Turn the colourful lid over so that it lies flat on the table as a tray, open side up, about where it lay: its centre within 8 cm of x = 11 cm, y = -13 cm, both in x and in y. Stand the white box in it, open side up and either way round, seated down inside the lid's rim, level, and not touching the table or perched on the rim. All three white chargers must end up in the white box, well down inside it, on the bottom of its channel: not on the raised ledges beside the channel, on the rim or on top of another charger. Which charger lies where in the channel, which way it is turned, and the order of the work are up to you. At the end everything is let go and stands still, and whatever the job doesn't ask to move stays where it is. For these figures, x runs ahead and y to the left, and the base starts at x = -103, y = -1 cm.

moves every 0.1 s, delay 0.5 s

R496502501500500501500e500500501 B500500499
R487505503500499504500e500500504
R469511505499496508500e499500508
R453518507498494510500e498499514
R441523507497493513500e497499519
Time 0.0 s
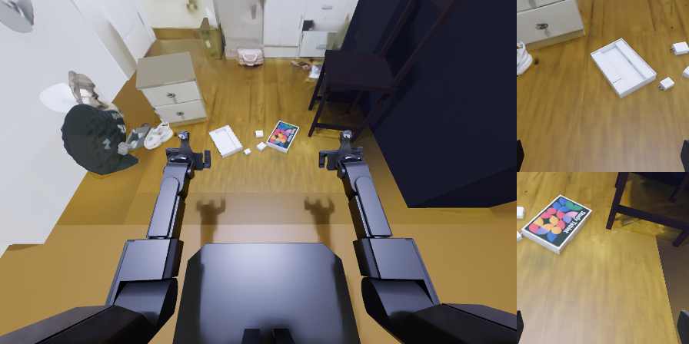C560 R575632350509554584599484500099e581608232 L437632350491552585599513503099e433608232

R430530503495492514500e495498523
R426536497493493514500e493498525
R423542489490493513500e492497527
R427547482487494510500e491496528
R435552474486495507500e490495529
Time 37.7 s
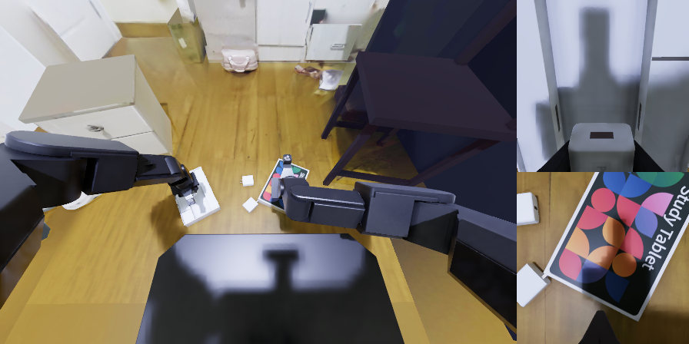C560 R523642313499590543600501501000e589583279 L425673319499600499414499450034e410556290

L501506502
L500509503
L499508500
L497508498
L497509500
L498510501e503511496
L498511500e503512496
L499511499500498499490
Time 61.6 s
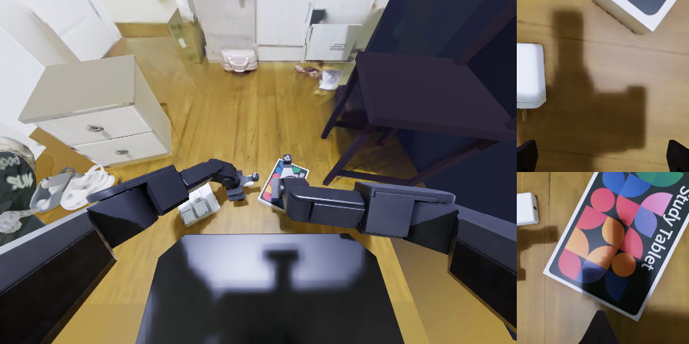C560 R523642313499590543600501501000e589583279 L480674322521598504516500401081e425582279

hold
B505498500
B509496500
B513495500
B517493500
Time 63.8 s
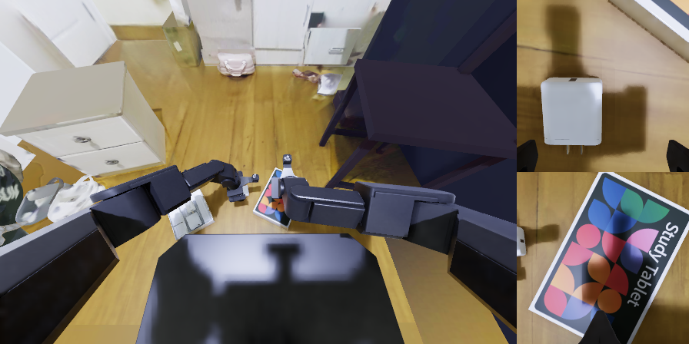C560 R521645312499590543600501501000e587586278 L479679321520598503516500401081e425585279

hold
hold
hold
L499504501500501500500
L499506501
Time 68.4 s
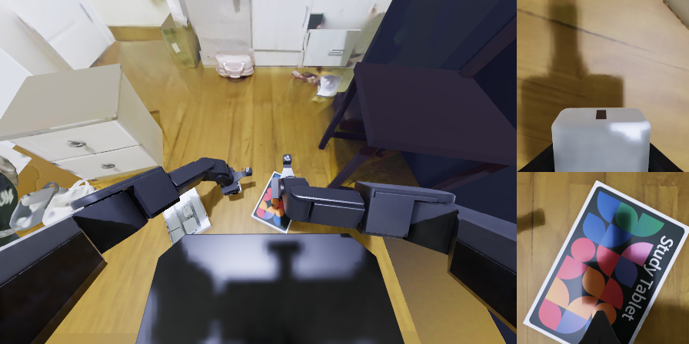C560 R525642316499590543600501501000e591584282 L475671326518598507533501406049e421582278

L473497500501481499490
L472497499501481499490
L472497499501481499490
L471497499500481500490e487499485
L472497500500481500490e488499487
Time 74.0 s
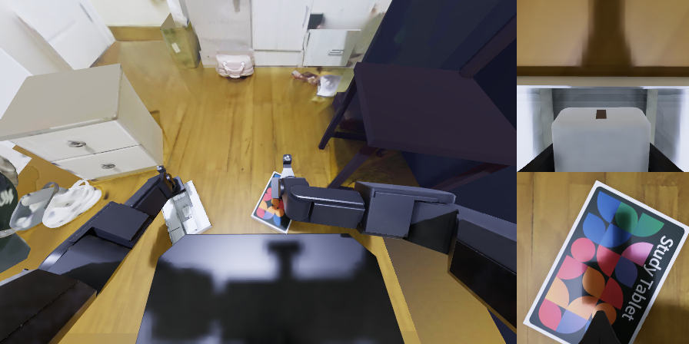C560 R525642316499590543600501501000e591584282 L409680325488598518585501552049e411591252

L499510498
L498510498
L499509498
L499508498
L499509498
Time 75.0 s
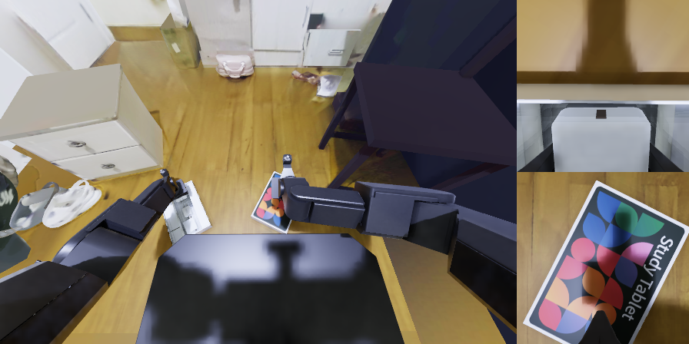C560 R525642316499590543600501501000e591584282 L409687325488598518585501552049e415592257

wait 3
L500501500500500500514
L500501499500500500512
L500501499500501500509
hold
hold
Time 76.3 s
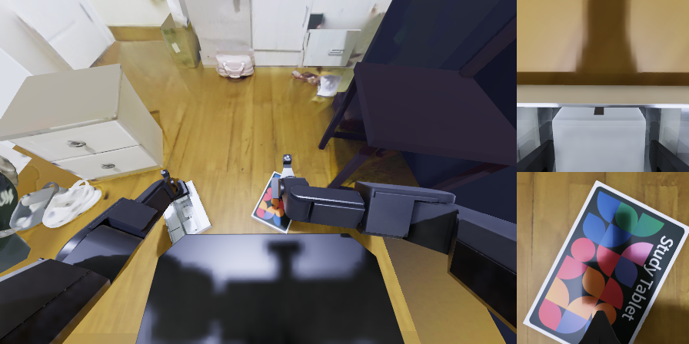C560 R525642316499590543600501501000e591584282 L409688325488598518585501552059e415592257

L498470501
L500464502502502501500
L514468503503507499460
L526474503504510498460
L521486500503508499460
L523494497502508498474
L526497496502509498491
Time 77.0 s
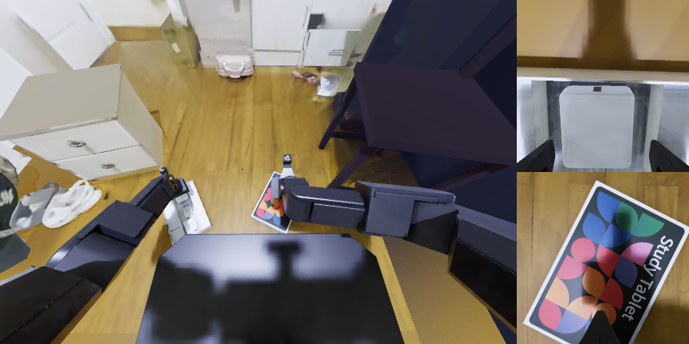C560 R525642316499590543600501501000e591584282 L411681324489598516585501553059e412592253

L535498496502511498500
L525500496501508498500
L529500497502508497500
L535500497502509496500
L545501495502511496500
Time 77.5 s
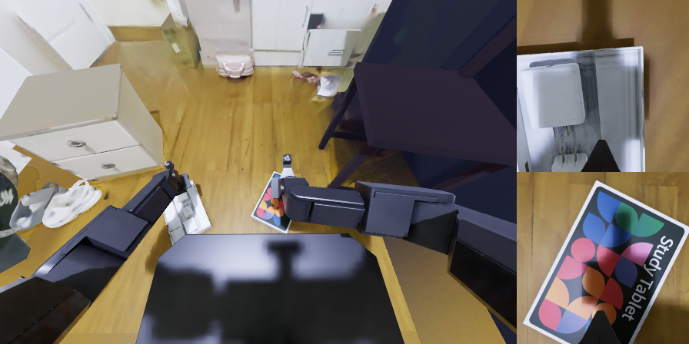C560 R525642316499590543600501501000e591584282 L422672325495598521590496543000e410592249

L534502496501508497500
L533501496501508497500
L533500496501509497500
L543500496502511496500
L534500497502508496500
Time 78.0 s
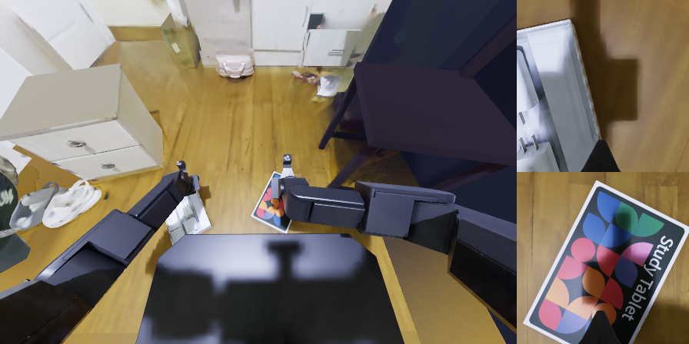C560 R525642316499590543600501501000e591584282 L434671325502597523595491529000e411593247

L532500496501508496500
L533500496502509497500
L542500496502510496500
L535499498502508496500e508503507
L532498499502508497500e507502508
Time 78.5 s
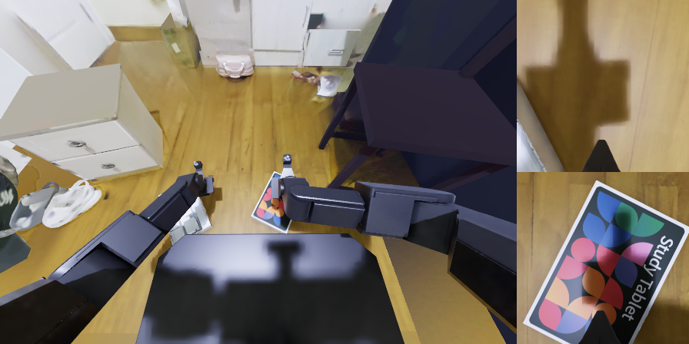C560 R525642316499590543600501501000e591584282 L450671324510596525598486515000e415595248

L532497501502509497500
L539495504503510496500
L532496503502507497500
L530498501502507498500
L531499501503509498500
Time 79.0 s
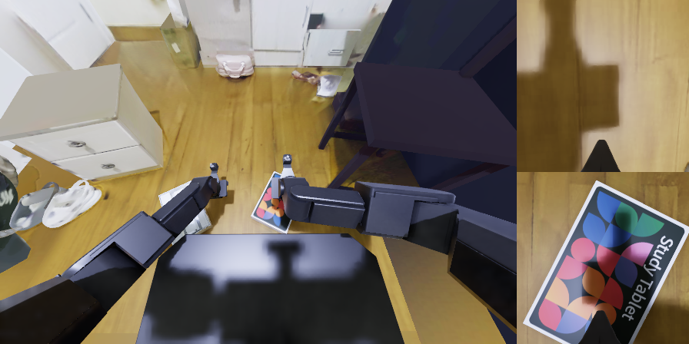C560 R525642316499590543600501501000e591584282 L465672322519595524598481501000e419597250

L540499500502511496500
L529500500501507497500
L525501501501506499500
L527502500502508499500
L538501500502510497500
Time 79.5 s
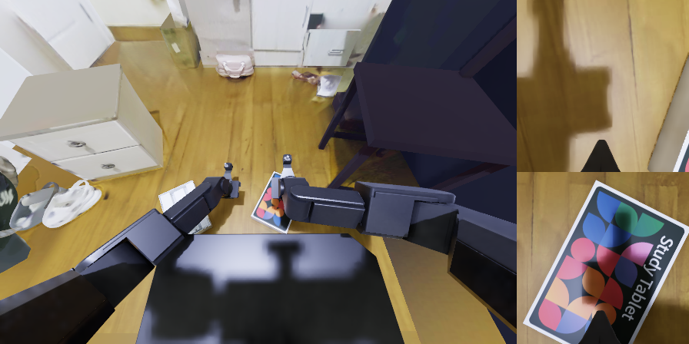C560 R525642316499590543600501501000e591584282 L480671322527593524596476487000e423598253

L529500501501507497500
L525501501501506498500
L526503500502508499500
L537502499502510498500
L529500500501507498500
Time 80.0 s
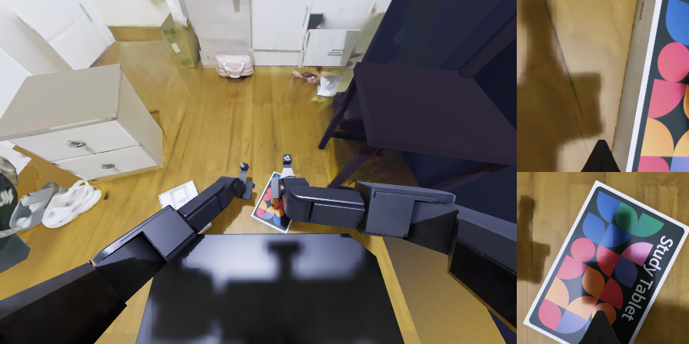C560 R525642316499590543600501501000e591584282 L496670321535591522592471472000e430599257

L523503501501506498500
L518507501501506499500
L520508500500505500500
L521504500501505499500
L511503502501503500500
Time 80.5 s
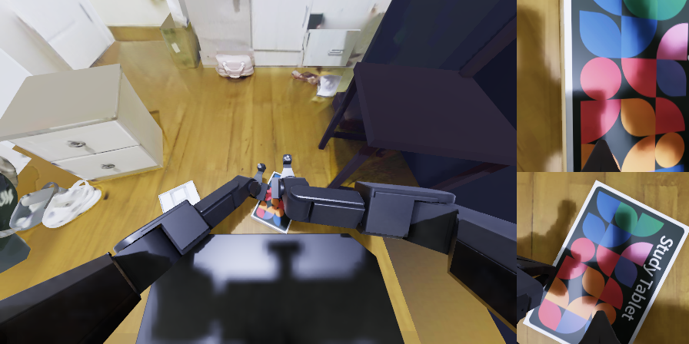C560 R525642316499590543600501501000e591584282 L512670320543588519585468458000e437599262

L504507502500502501500
L503510502
L506510501500501500500
L507508500
L504507500500502501500
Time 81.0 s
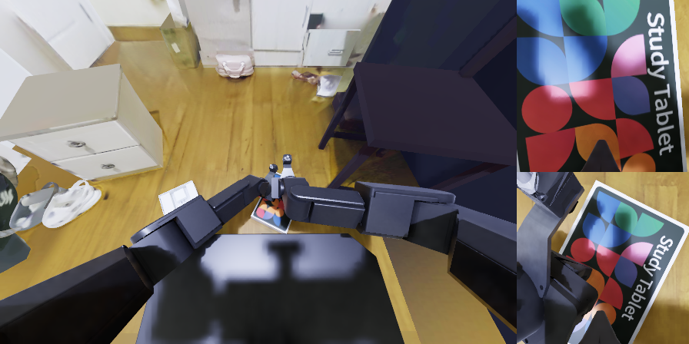C560 R525642316499590543600501501000e591584282 L522671320548586516579465450000e444599266

L501508501e504497508
L500509503
L499508502
L499505501
L501502500
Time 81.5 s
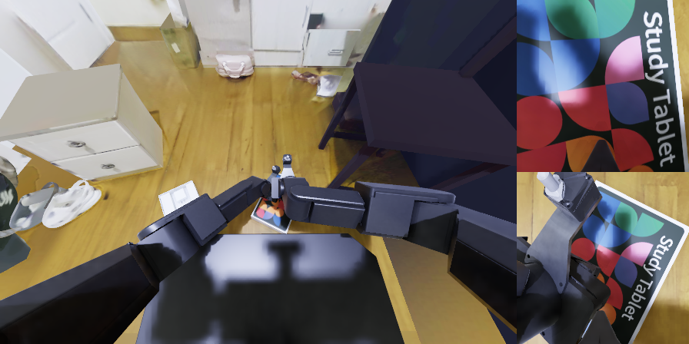C560 R525642316499590543600501501000e591584282 L524674320549586515578465448000e447599268

L502501500
L502501501
L502501500
hold
hold
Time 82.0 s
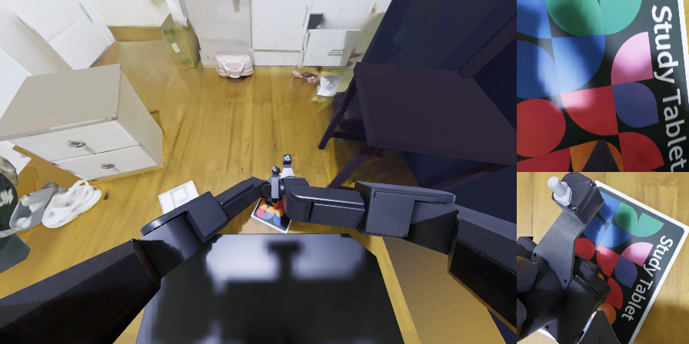C560 R525642316499590543600501501000e591584282 L524676320548586515578466447000e449598270

B499504500
B498508500
B496513500
B495516500
L498502500 B494518500
L498502500 B493519500
B493519500
B493519500
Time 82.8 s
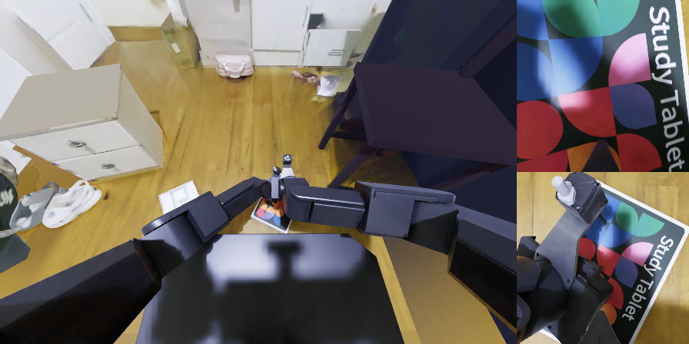C560 R525642316499590543600501501000e591584282 L525676320548586515578466447000e448598270

B493519500
B493519500
B494519500
B494519500
B494519500
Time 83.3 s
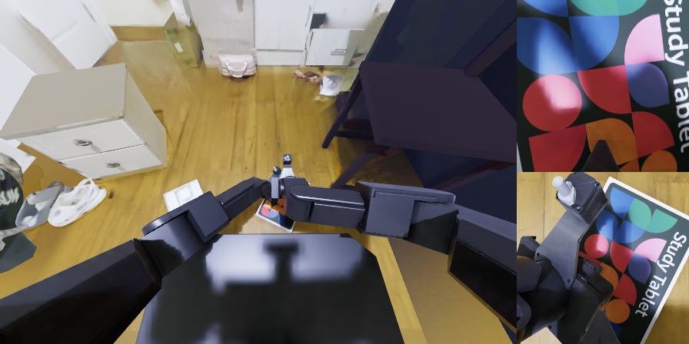C560 R519639317499590543600501501000e585581283 L519673321548586515578466447000e443595271

B493519500
B493519500
B493519500
B493519500
B493519500
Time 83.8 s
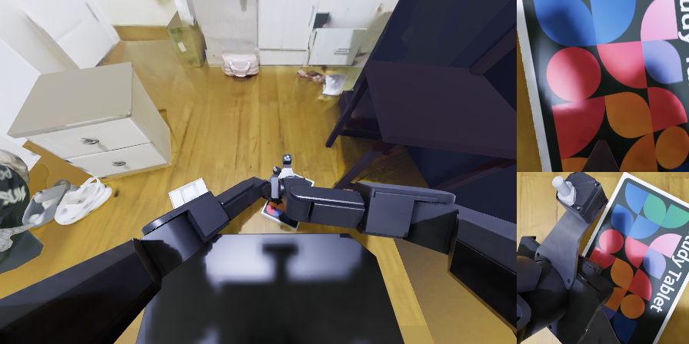C560 R521640315499590543600501501000e587581281 L520674319548586515578466447000e444596269

B493519500
B493519500
B494519500
B494519500
B494519500
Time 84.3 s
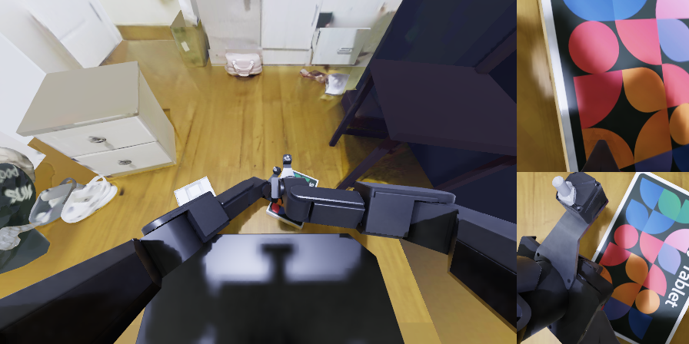C561 R522642313499590543600501500000e588584278 L522677317548586514577466446000e445598268

B493519500
B493519500
B493519500
B495514500
B496509500
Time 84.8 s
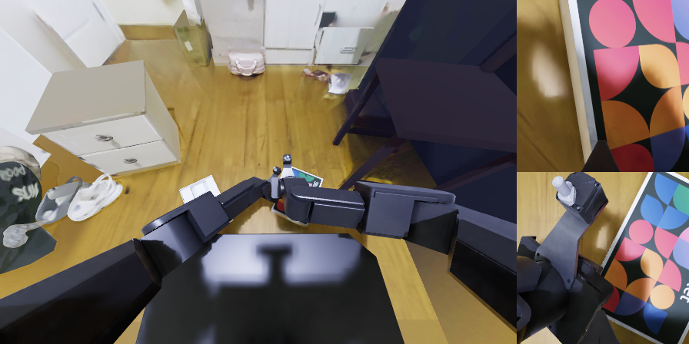C559 R526640316499590543600501501000e592582282 L526674321548586515578466447000e450596270

B498505500
hold
hold
R505504498498500501500
R511507496497501503500
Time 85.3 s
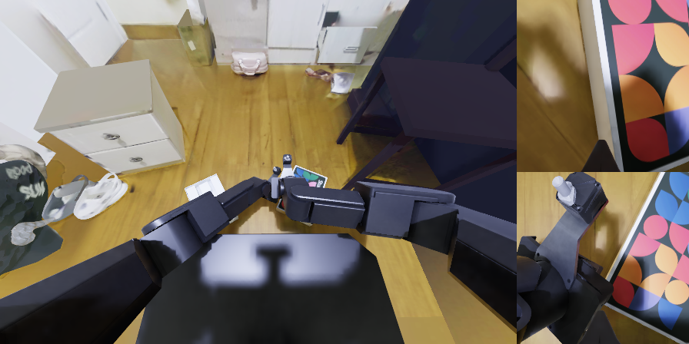C560 R523640315499590543600501501000e590581281 L523674320548586515578466447000e447595269

R525515491494502506500
R534521485491503508500
R532518486493504505500
R529515489494504505500
R525516488492502509500
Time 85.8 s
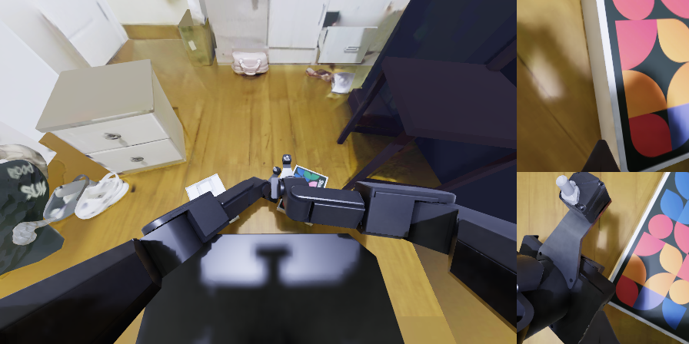C560 R523642314498591542600502500000e590584278 L523677319548586514577466446000e446598270

R537521486491504508500
R545523487491505506500
R542524488491505506500
R541523489492504506500
R542524488491504506500
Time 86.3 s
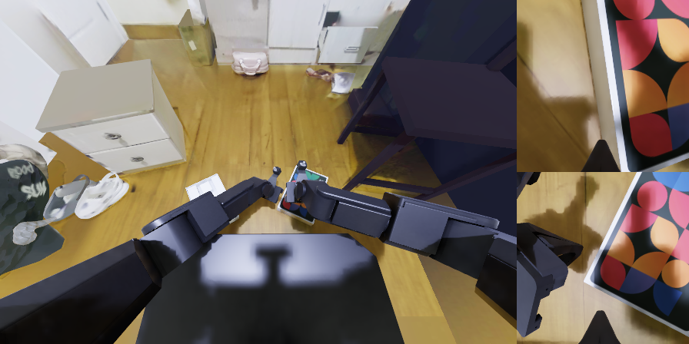C560 R533649309486594531599516498000e603584267 L523677319548586514577466446000e446598270

R544524487491505506500
R544525487491505506500
R540526486491504505500
R536525489492504503500
R530521491494504502500
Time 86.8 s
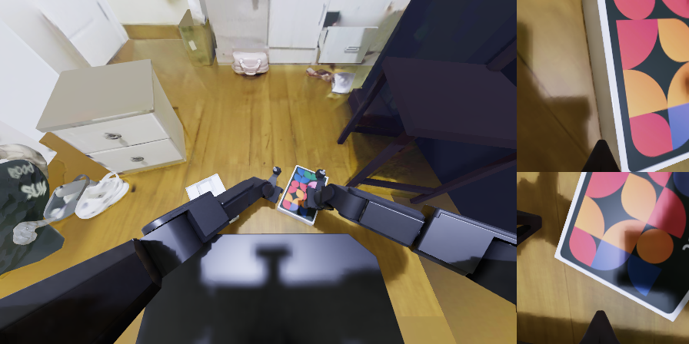C560 R548658304470594519595532492000e616581254 L523677319548586514577466446000e446598270

R524517493495503501500
R519516493496502500500
R515515495497502500500
R511514494497502500500
R508513494498502501500
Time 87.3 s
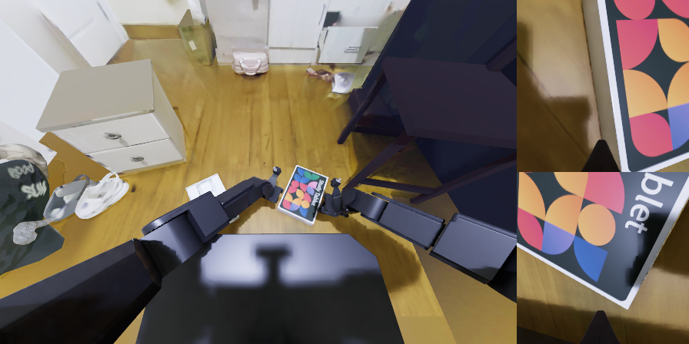C560 R561667299459591509589542485000e622577248 L523677319548586514577466446000e446598270

R505512494
R503510494
R500510496
R496511496
R496511496
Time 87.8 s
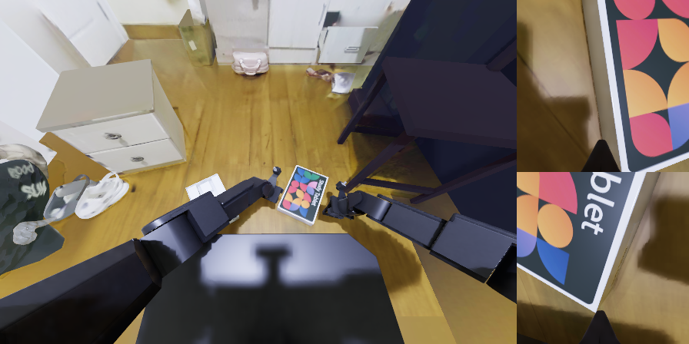C560 R568672298457590506588543482000e623577248 L523677319548586514577466446000e446598270

R495508496
R496505496
R495505496
R495504496
R496504496
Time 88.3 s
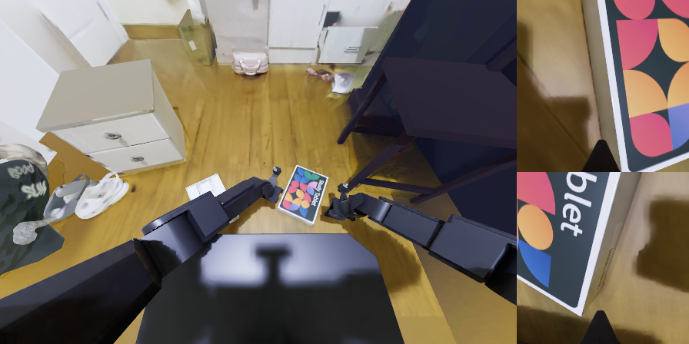C560 R570675297457590506588543481000e622578247 L523677319548586514577466446000e446598270

R498503497
R500502499
hold
hold
hold
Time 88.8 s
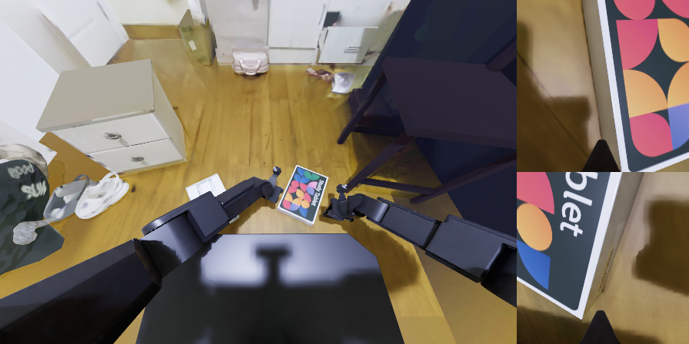C560 R569676297457590505588544480000e621579247 L523677319548586514577466446000e446598270

hold
R499506501 L501505500
R499510502499500500500 L502509500
R498519504 L501519500500499500500
R499522507 L506523500
R502516508 L506517500
R502512510 L504514499
R501510513501500499500 L505512500
R499507512 L505510500
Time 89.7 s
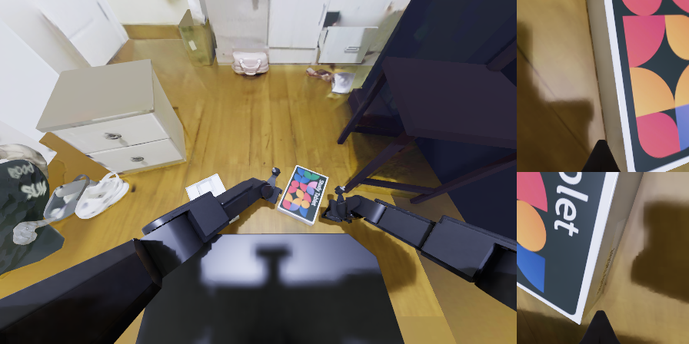C560 R568679296456589504587544480000e619580248 L522679319549586515577466446000e447598270

R495503511 L509505498
R495499512 L510502498
R495498513 L510500499
R494497513 L511500498
R495497512 L510500497
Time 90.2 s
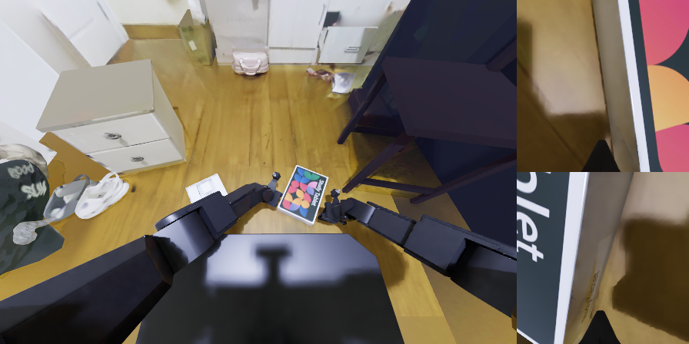C560 R567687297455589503587544478000e614585250 L524686318549586515577465446000e453597272

R492497513 L512499496
R491496512 L513499496
R492495512e497500507 L512498497e506497506
R491495512 L514498496
R489495513 L514498494
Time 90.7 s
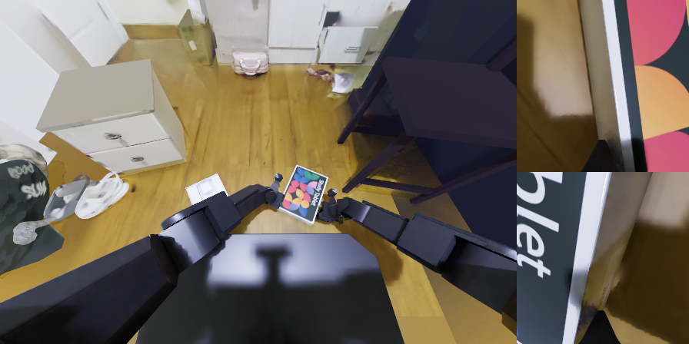C560 R565688298456590503587544477000e612586251 L526688317549586515577466446000e456597272

R488494514502498501500 L513497495
R488494513502498501500 L513497496
R489493513503498502500 L513497495
R489493513503498502500 L514497495
R489494513503498502500 L514497495
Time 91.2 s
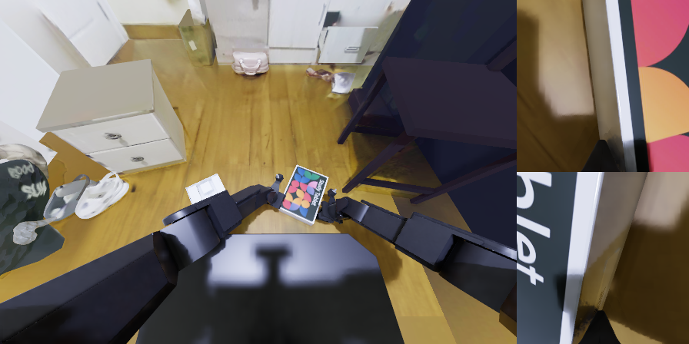C560 R565689298457590502588542476000e611586252 L527688317547587515578467447000e457596274

R489493513503499502500 L513497495
R489493512503499502500 L513497495
R488493511503499502500 L513497495
R488494510502499502500 L513497495
R488490510503498502500 L513493495
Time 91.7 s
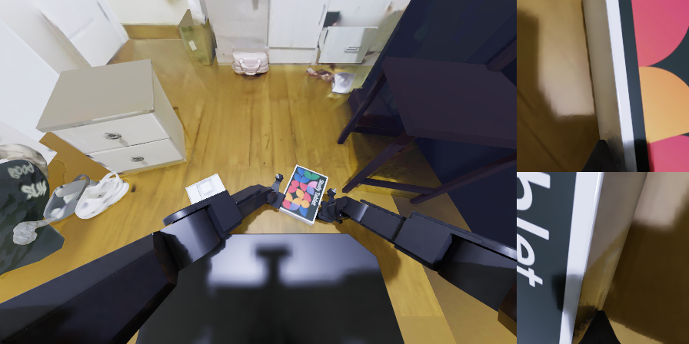C560 R565689298458591502588541476000e611587253 L526688317547587516578467447000e457596274

R488486510504498502500 L513489495500500498500
R489477509507498500500 L513479494500499497500
R490469508509498499500 L513472491500498496500
R487464504509496500500 L511465490501497494500
R482463501509496501500 L509462491502497494500
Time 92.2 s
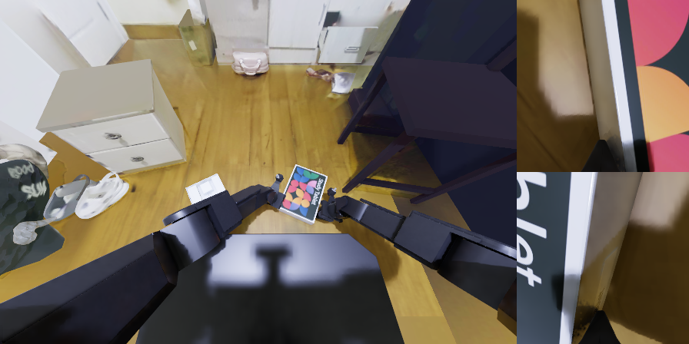C560 R565689299459591502588540476000e611586253 L526688317546587516579468447000e457596273

R475462502509496501500 L502460493502497494500
R470463502508495502500 L497459494502496494500
R463464502508494504500 L490459495503495494500
R461465502508494504500 L488460494503495494500
R461464502508494503500 L487460493502495495500
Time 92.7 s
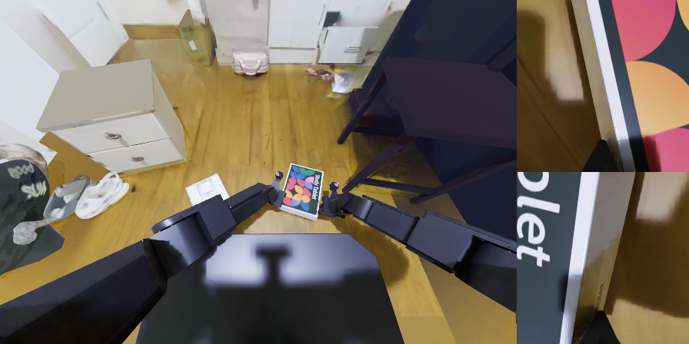C560 R566679303465593511591536481000e616582251 L525680316543589518583470452000e449599269

R461463503508493503500 L487460494502496495500
R460462506508493503500 L485460496503496495500
R458462507508493504500 L483461496503495496500
R456464505507493504500 L480462495503494496500
R455465502507493504500 L479463495503495496500e472494489
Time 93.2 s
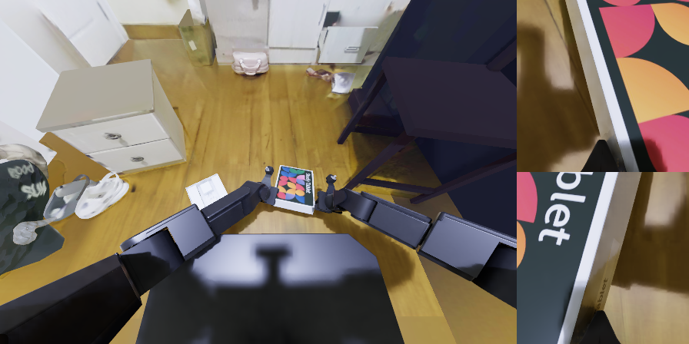C560 R557665305468592521593535489000e619580250 L515666315541588524587470462000e435600262

R455464502507493504500 L478463495503495497500e473492491
R456464502507492503500 L479463495503495497500
R458465503507492503500 L479463495503495497500
R457465501507493503500 L478463494502495497500
R461469499504494503500 L482466495500496497500
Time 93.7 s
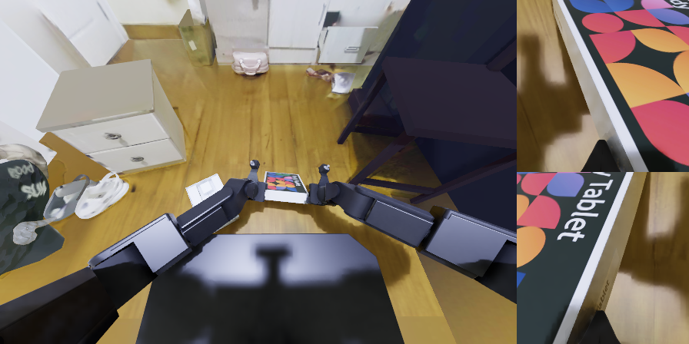C560 R546651309469590530594534498000e617580254 L503652314539587531591469472000e423599255

R464473496500493504500 L484469497498497497500
R473481494494494504500 L492477496493499497500
R478486492489496504500 L497482496489500498500
R483492491484497503500 L502485500486500498500
R485494492482497503500 L504486502485501498500
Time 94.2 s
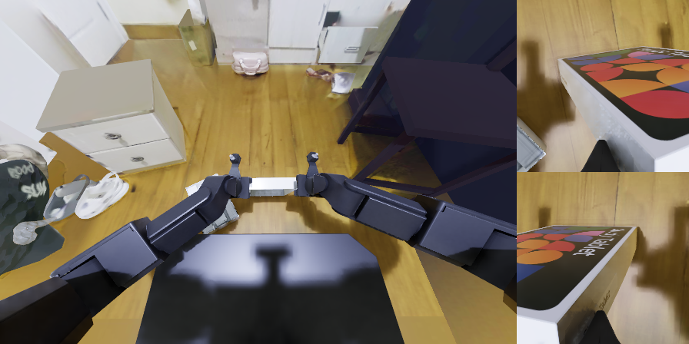C560 R533637313468587537595532507000e612580261 L490638312535586536593469483000e412595251

R487496494481498503500 L506489503485501498500
R488498494481499503500 L507493502483501498500
R490499495481499502500 L510495500482501497500e503485532
R491499496481500502500 L510495500483501498500e503483535
R487497495481499503500 L506494500484502500500
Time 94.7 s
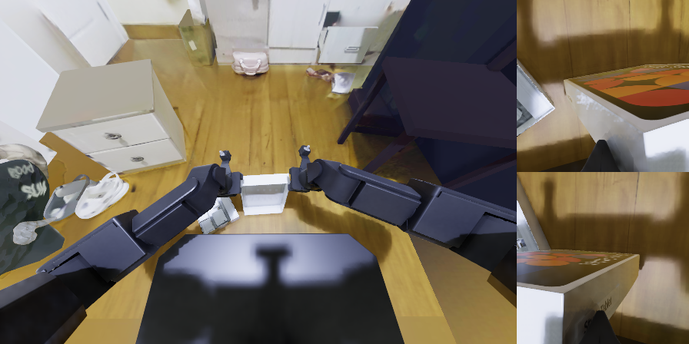C560 R527631310466592519594534504000e609578269 L484633307534593516594466495000e409592254

R485497493480498503500 L504496499482501499500
R487498494482498503500 L506498499483501499500e505484526
R490499496484499502500 L509497501485500499500e506483528
R488500493488499502500 L507494503491502499500
R487500494492498502500 L506495503494501498500
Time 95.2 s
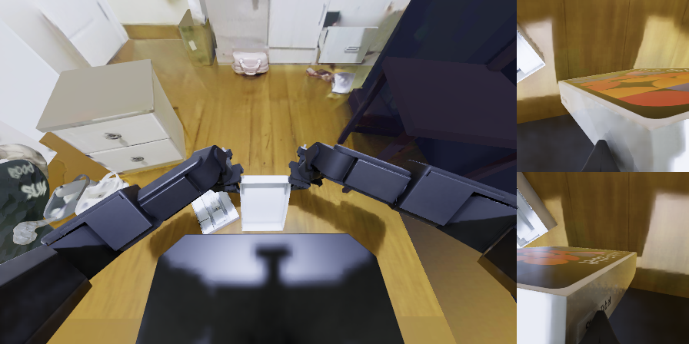C560 R527631307465593486594534491000e606574277 L484631305535592485594465507000e410586267

R489500493495498503500e494496509 L508495501497501498500e503493511
R490500495497499502500e496496507 L509494503e502493511
R491497495499497502500 L510491504502502498500
R491499493499497502500 L510491504502501497500
R491498494499498502500 L510492502501502497500
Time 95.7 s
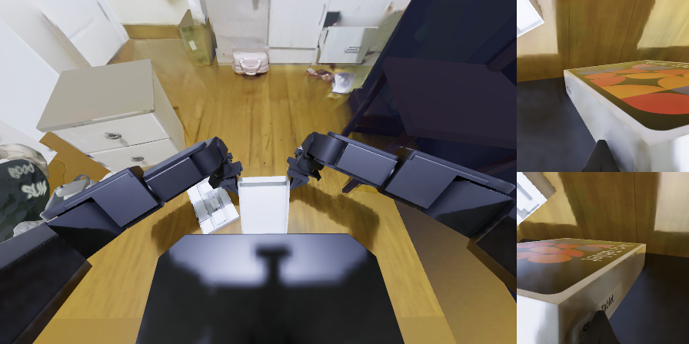C560 R526630307464586463593532482000e602571282 L483632303535585461594469516000e411580276

R491498494499498502500 L510492502501502497500
R491498494499498503500 L510492503501501497500
R491498494500498503500 L510492503501501497500
R491499494499498502500 L510492503501501497500
R491499492499497502500 L510492503501501497500
